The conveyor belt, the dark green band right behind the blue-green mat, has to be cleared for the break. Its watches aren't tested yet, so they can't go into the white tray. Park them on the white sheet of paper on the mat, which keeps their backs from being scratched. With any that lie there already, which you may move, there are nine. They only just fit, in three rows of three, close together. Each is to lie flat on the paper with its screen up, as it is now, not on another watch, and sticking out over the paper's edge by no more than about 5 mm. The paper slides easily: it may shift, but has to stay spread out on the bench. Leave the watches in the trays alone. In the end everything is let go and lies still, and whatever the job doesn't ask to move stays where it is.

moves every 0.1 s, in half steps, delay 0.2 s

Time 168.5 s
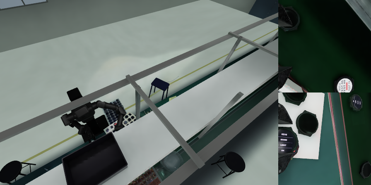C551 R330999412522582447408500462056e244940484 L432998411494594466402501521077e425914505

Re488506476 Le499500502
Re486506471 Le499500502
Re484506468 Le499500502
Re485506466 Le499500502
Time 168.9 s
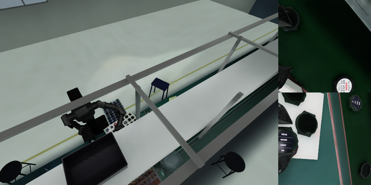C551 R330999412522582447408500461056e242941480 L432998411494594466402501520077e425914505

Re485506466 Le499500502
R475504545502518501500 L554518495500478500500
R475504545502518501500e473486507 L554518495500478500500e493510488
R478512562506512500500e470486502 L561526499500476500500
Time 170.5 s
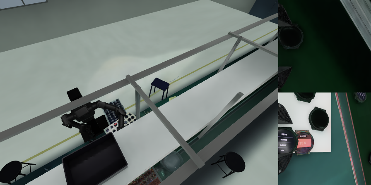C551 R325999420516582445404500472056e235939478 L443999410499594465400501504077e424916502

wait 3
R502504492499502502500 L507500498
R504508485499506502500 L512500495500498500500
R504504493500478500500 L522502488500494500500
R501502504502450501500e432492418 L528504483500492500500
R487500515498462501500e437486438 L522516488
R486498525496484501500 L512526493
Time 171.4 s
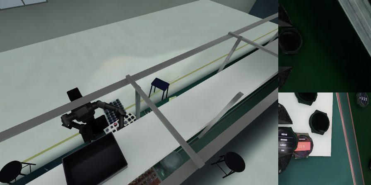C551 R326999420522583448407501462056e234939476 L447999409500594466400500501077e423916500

R493512531502498501500 L502532499
R496522513502504501500 L500532500
R500520500500520500500 L498522501
R502516501500532500500 L497514503
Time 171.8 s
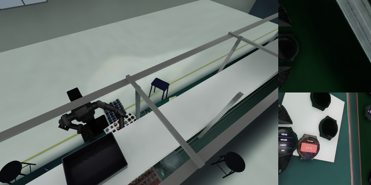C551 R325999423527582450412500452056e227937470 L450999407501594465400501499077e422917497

R505508506502526501500 L498506499
R503504505502516501500 L496504499
R501502502500508500500e507504498 L496502499
R501502504e499504489
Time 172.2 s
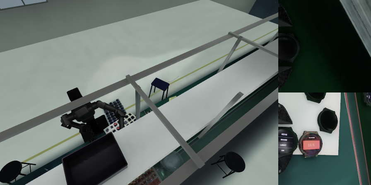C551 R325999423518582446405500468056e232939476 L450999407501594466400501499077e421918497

hold
hold
hold
hold
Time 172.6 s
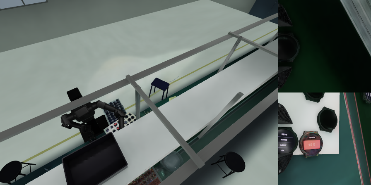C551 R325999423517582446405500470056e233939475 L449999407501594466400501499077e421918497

R500500500500500500519 L500500500500500500472
R500500500500500500519 L500500500500500500472
R500500500500500500515 L500500500500500500478
R500500500500500500506 L500500500500500500492
L500500500500498500494
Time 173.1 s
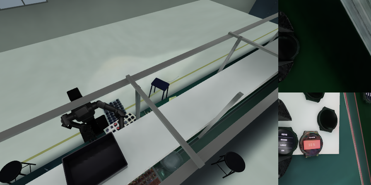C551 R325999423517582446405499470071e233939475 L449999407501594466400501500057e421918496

L500500500500498500494
L500500500500500500494
L500500500500500500504
R500500500500494500500
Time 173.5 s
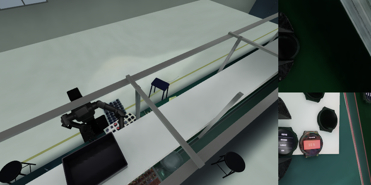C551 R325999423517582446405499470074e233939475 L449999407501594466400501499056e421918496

R500500500500488500500
R501490498500472500500 L498484499
R502478494500456500500 L496468499
R492480469500466500500 L482470484
R483488443501482502500 L468480472499496498500
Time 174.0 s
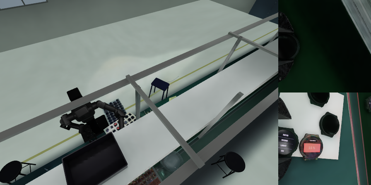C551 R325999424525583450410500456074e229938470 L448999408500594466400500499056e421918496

R474480411503482503500 L429488450498496501500
R466466386503478505500 L407488440498494501500
R459456361500476506500 L395490432498494501500
R459452359501476504500 L393492432499494502500
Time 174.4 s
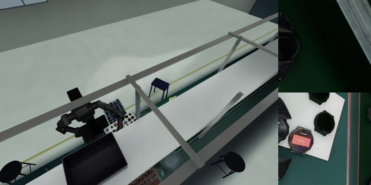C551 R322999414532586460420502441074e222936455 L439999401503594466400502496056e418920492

R456452356500476506500e486464390 L391496437499494502500
R456456358500476508500e492456391 L389496443499494504500
R458458363500478508500 L389498480499492504500
R459462367500478508500 L389498510499492502500
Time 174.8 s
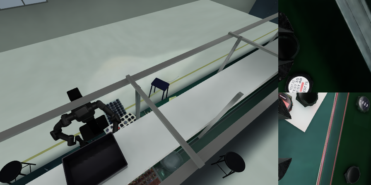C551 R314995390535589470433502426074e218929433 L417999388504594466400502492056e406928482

R469470399500482506500 L394492549499492502500
R475476422498488506500 L402480574499494504500
R488488463499494504500e494458465 L417486593500492500500
R494494486e492470479 L415498600500492500500
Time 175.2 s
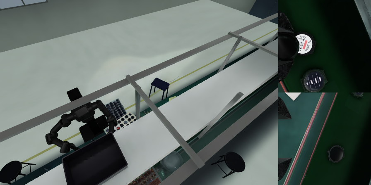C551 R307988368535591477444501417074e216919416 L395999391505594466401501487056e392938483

R499502502 L406506596501492502500
L407506590501494502500
L408506588499494502500e463522593
Re495486494 L412508589499492502500e479512600
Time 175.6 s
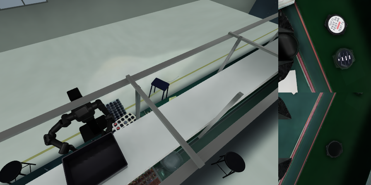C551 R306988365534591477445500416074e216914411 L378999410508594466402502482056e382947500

Re493486494 L416508588502496501500
L418506581502496501500
L444504559e494496558
L460502538e521492537
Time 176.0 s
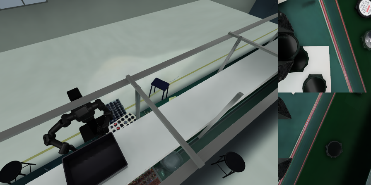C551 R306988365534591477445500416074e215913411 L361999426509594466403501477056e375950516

L489502518
L496500505
hold
hold
